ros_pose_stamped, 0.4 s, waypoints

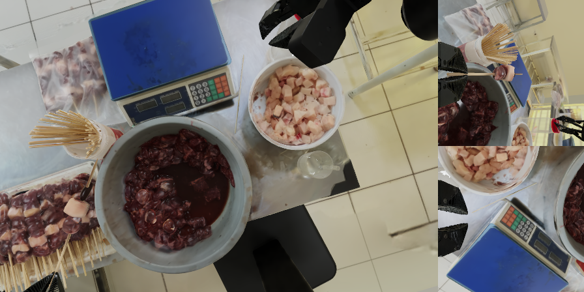R 506 -199 277, 23 26 -94, 79 51 33, 14. L 281 368 284, 70 -60 -39, -70 -69 -18, 3. Camera 327 -6 735, 7 -2 -100, -45 -89 -2
right_pose: {position: {x: 0.5059, y: -0.1987, z: 0.2775}, orientation: {x: 0.463, y: 0.869, z: 0.171, w: 0.039}}
right_gripper: {position: 0.0141}
left_pose: {position: {x: 0.2809, y: 0.3677, z: 0.2839}, orientation: {x: 0.750, y: -0.365, z: 0.533, w: 0.142}}
left_gripper: {position: 0.0027}

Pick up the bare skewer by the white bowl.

right_pose: {position: {x: 0.5552, y: -0.2126, z: 0.1655}, orientation: {x: 0.336, y: 0.937, z: 0.074, w: 0.060}}
right_gripper: {position: 0.0128}
left_pose: {position: {x: 0.2697, y: 0.4886, z: 0.2298}, orientation: {x: 0.819, y: -0.153, z: 0.549, w: 0.074}}
left_gripper: {position: 0.0000}
